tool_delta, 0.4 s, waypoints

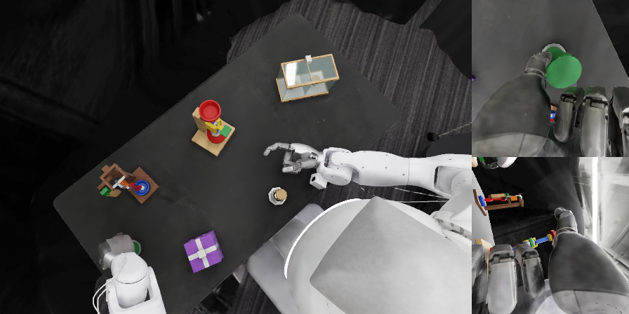R 127 857 144, -83 -31 -46, 55 -56 -62, 78, tips -56 -54 201, -56 -145 200, -22 -77 98, -3 -78 93, 16 -85 82. L -354 915 -131, -37 88 -31, -66 -1 75, 56, tips -54 61 200, -56 128 199, -28 75 100, -8 77 94, 9 86 86. Camera 996, 0 98 19, 100 0 0

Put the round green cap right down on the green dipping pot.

R500500500500500500502t500500500i500501500r500500500 L489499520500500500489t500500500i500500500r500500500
